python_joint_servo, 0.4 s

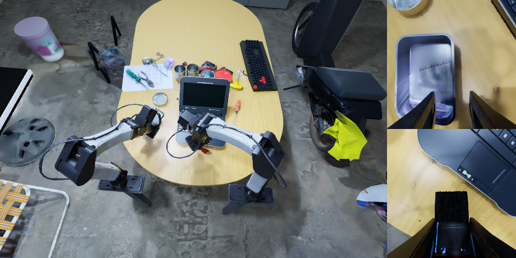R joints 57 97 77 -63 2 21, 183 -34 114, 9 8 -99, 60 -80 -1, 39. L joints -27 74 39 -25 -11 5, 281 199 75, 51 -6 -86, -43 -88 -20, 39. Camera -198 -31 987, 47 2 -88, 8 -100 2
right.servo_j([1.002, 1.692, 1.338, -1.102, 0.035, 0.361])
right.gripper.move(0.039)
left.servo_j([-0.475, 1.296, 0.680, -0.442, -0.186, 0.081])
left.gripper.move(0.039)

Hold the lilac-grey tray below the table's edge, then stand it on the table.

right.servo_j([0.988, 1.644, 1.321, -1.154, 0.034, 0.378])
right.gripper.move(0.000)
left.servo_j([-0.476, 1.302, 0.675, -0.437, -0.200, 0.078])
left.gripper.move(0.038)
